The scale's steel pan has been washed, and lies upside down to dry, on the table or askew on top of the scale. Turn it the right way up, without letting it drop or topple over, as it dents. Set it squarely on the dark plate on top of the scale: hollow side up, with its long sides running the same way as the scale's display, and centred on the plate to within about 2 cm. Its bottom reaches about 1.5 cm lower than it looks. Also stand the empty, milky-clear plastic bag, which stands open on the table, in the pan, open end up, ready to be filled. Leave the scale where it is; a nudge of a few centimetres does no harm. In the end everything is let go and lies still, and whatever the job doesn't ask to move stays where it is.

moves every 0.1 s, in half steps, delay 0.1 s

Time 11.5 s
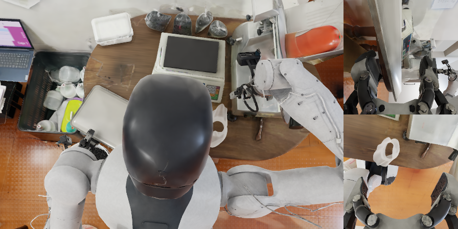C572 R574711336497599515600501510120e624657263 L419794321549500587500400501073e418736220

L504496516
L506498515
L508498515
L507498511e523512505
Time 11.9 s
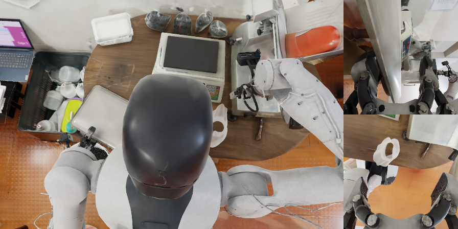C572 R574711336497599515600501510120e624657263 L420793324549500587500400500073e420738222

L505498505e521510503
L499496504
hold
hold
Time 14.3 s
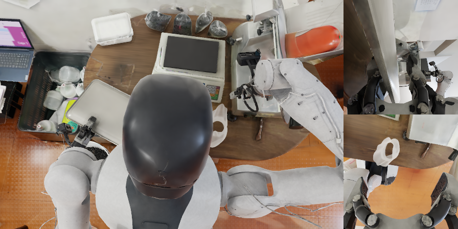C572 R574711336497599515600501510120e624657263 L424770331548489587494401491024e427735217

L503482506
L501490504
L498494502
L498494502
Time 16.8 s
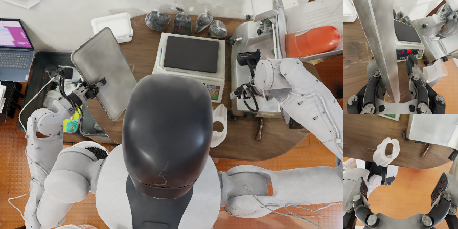C572 R574711336497599515600501510120e624657263 L441726358565523572570445454024e399736237

L534476542531524556490
L534478542533520556490
L537484540535516556490e465482575
L543488539535512556490e473484570
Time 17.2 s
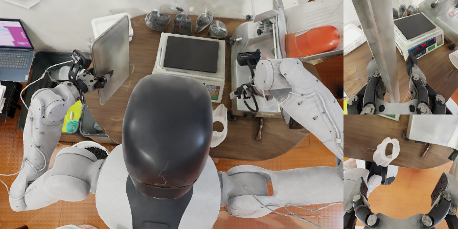C572 R574711336497599515600501510120e624657263 L448722366565535568575489435024e387732254

L551494538537508556490
L557496537541508555490
L567502534539508553490
L573504535539506553490
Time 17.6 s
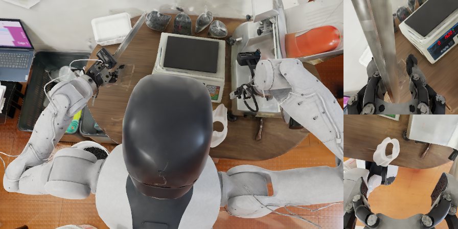C572 R574711336497599515600501510120e624657263 L459722374553540575565537434024e384728268

L581506536537506556490
L585508535534506558490
L591516535531506556490
L595522534531506554490
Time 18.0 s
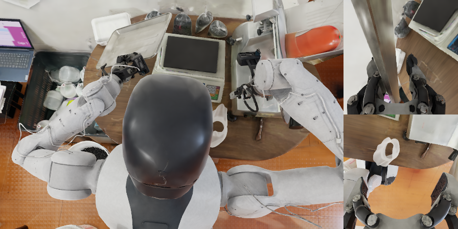C572 R574711336497599515600501510120e624657263 L474725380538540583538575447024e389729287

L601536531524506547490
L603542531520504542490
L607548531515500534490
L607550531513496526490
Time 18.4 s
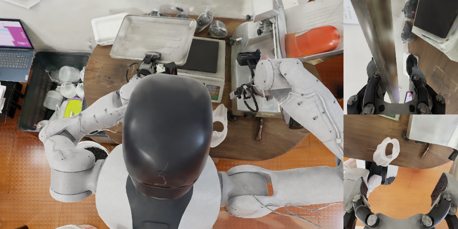C572 R574711336497599515600501510120e624657263 L495734386528537588508591459024e407735302

L607554529511494521490
L602556527508492517490
L592562522509490511490
L583568516509490507490
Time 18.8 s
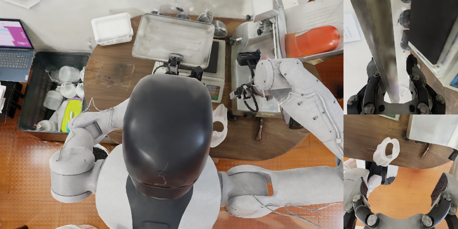C572 R574711336497599515600501510120e624657263 L514745390520536591496593464025e427738310

L559570506506492503490
L542560499508494501490
L518540500508496501490
L508524497
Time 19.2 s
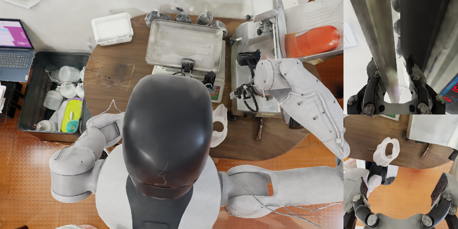C572 R574711336497599515600501510120e624657263 L528759392514532594496595469025e443740309

L500504502
Le507506491
L500494502e507506491
L498496502
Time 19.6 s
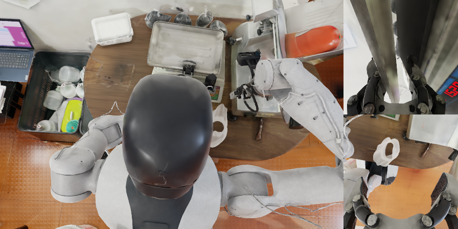C572 R574711336497599515600501510120e624657263 L529761391514531594496595469025e445740308

L498496502
L498494502
L498496502
hold
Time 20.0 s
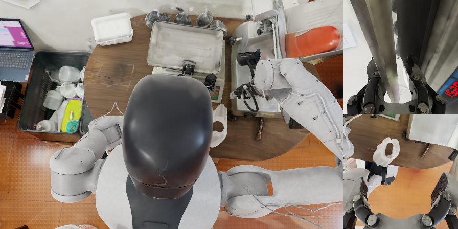C572 R574711336497599515600501510120e624657263 L529761392514530594496595470025e445741307

hold
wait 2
L504516498496500501490
L508530497494502501490
L508524497
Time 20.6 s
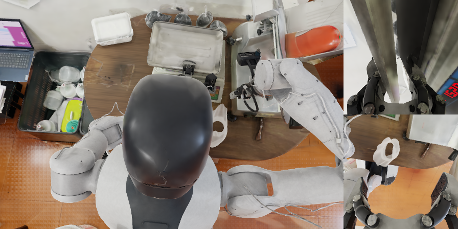C572 R574711336497599515600501510120e624657263 L529762392514531594496595469025e445741307

L508520497496500501490
L514518496496502499490
L514518496
L512512496
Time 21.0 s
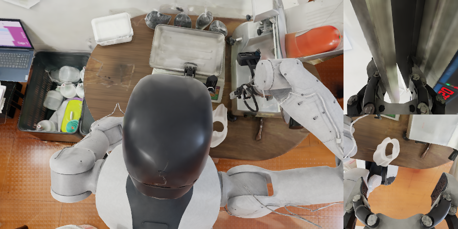C572 R574711336497599514600501510120e624657263 L531766391515533593496594467025e447741307

L514508496
L518506498
L516504498
L514502500
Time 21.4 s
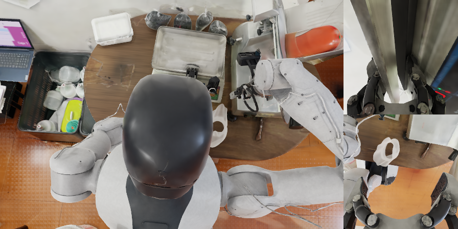C572 R574711336497599514600501510120e624657263 L534768391515534593496594466025e449741306

L508498501
L504496501
L502496502
L500496502
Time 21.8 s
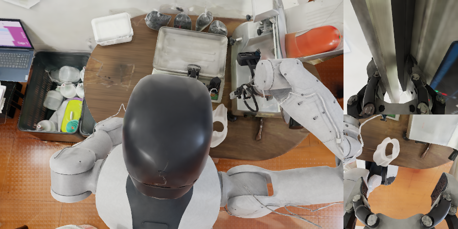C572 R574711336497599514600501510120e624657263 L535769390515534593496594466025e451741306

L500496502
L500496502
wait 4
L502486516482500502540
L504474530467500506540
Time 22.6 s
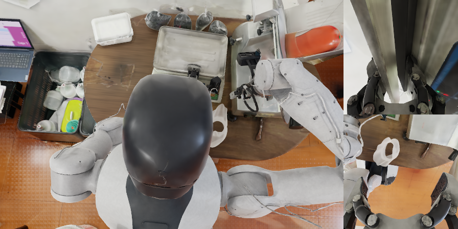C572 R574711336497599514600501510120e624656263 L535768391515537592495593464027e452740307

L506472529464498505536
Re488474487 L504494514462498503516
Re484466484 L501512504460498505500
R506498501 L499512504462498505500
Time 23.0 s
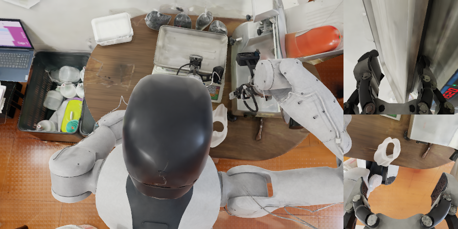C572 R574711336497599514599502510120e623655262 L536765395513560579491580441066e456736311

L495506474478500503500
L489500443492500501500
Re480464482 L493508428
Re475456481 L493498430498502498500
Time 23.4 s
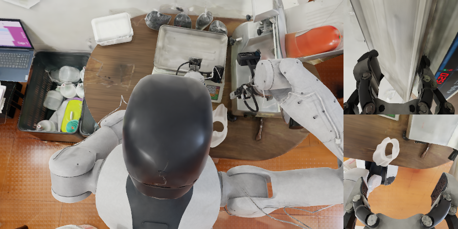C572 R574711336498599514600501510120e622653261 L535764391511569572490573432067e458735310

R506498499 L491488429
L493486430498502498500
L476478453502504498500
Re478466485 L458470471504506499500
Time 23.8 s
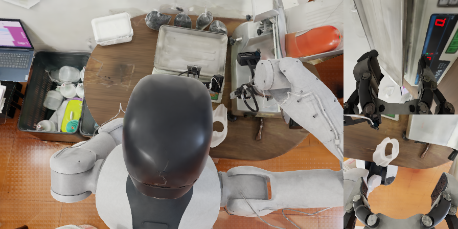C572 R574711336498599514600501510120e620649260 L533760379512568573491574433067e455741305

Re474462485 L451470480502506500500
R491524495500504498500 L446478487502506498500
R472552489500508500500 L434486492504506498500
R467562482498508500500 L435492494504506499500e433514480
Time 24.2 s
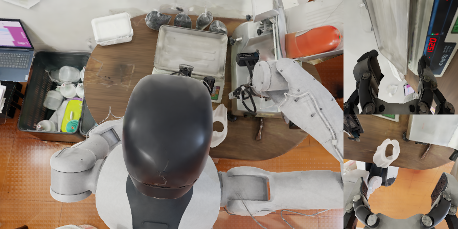C572 R574713337498599515600501509120e617645258 L524751375516564575489577437067e446744303

R469560482496506501500 L435496496504508499500
R468562484496506502500 L431500499506508499500
R470564484496508501500 L426502502506506499500
R469564482496508501500 L428502501504506499500
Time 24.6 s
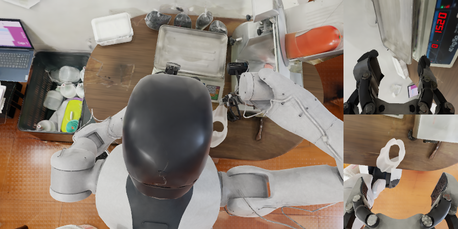C572 R567726334499599515600501502120e618647264 L509748375521559578487581443067e428745300

R469564482496506501500 L426500502504506499500
R469564482496506501500 L426502502506506499500e399468487
R471562482496506501500e481490539 L426502502506506499500e395458485
R475562479496506501500e477486539 L426502502504508501500
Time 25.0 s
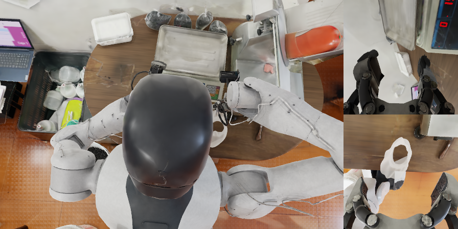C572 R561738331499599515600502496120e618650272 L494746376526554580486584448067e410740297

R481560480498506498500 L426500502504508499500
R490558481 L424502502504506499500
R494554483 L422502502506504501500
R498550484e477486527 L424502502506504501500
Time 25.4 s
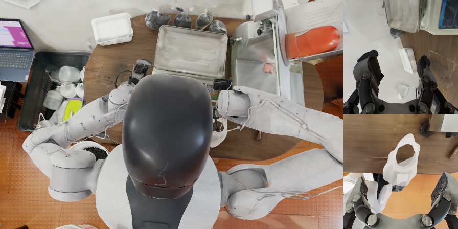C572 R557747329499599515600502494120e616651278 L482744377531549581484587453067e393732292

R498530486e468468516 L452508500
R507532489 L480512499
R505540495 L498512496
R502544488 L498512496
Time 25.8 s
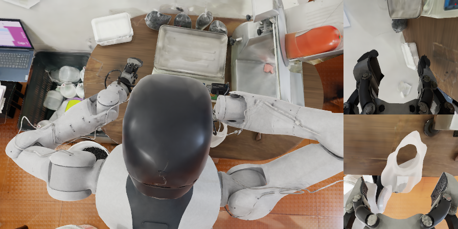C572 R556756328499599515600502494120e613649283 L472743378532546583483589457067e384724287

R503528490e466472520 L498512496
R505524491e458462520 L498510496
R512522498 L500506498
R510522497 L500504500
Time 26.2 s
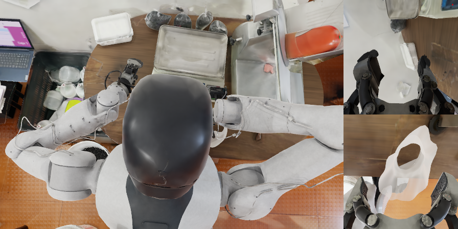C572 R555761326499599514600502495120e609648287 L472744378532547582483588456067e384724287

R508518497e470480516
R508516499e466474515
R514514502499504496500
R512516502
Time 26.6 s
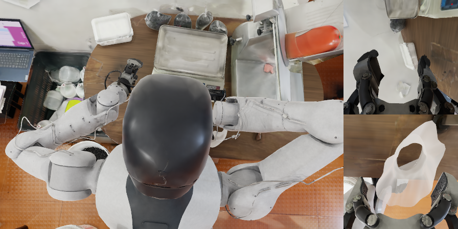C572 R555765325499599513600502495120e606647290 L472744378532547582483588456067e384724287

R510516501
R510510501e477484509
R510504501e478480505
R513500504502504498500
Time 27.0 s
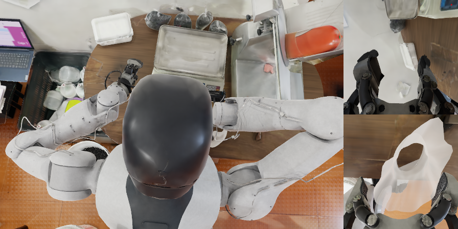C572 R555767325498599512600502495120e604647292 L472744378532547582483588456067e384724287

R511500505502506498500
R511500505502506498500
R511500505
R506500503
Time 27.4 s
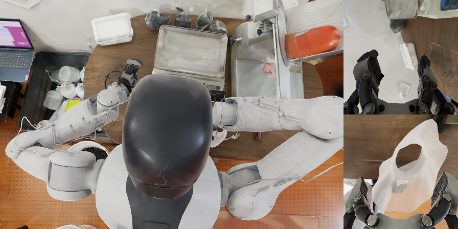C572 R556767325499599512600502494120e603646292 L472744378532547582483588456067e384724287

R504500501
hold
hold
hold
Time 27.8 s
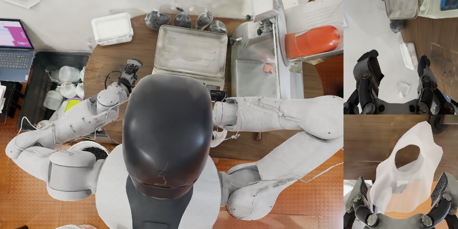C572 R556767326500599513600501492120e603645292 L472744378532547582483588456067e384724287

hold
R500500500500500500460
R500500500500500500460
R500500500500500500460
R500502500500500500473
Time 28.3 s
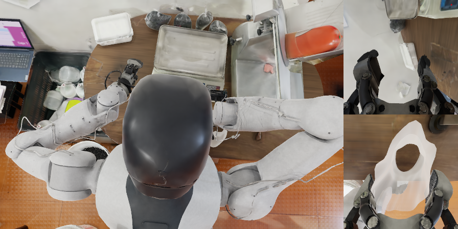C572 R556767326500599513600501492095e603645292 L472744378532547582483588456067e384724287

R500502500500500500475
R500500498500500500476
R500500498500500500476
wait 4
R500486502
R499472506
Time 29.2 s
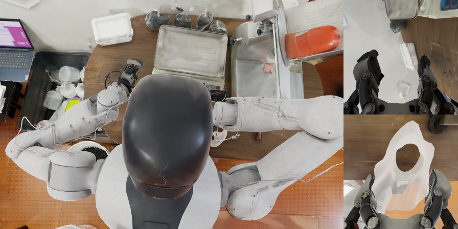C572 R556766325500599513600501492092e603644291 L472744378532547582483588456067e384724287

R495434525502500500477
R491404539502498500479
R488390566506498499479
R486392576508498499479
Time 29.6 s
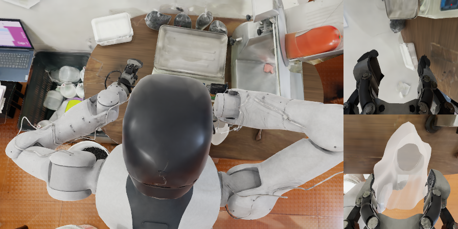C572 R555753329500599510600501493089e601638285 L472744378532547582483588456067e384724287

R483402589508498501490
R480410595
R479422604
R478430608
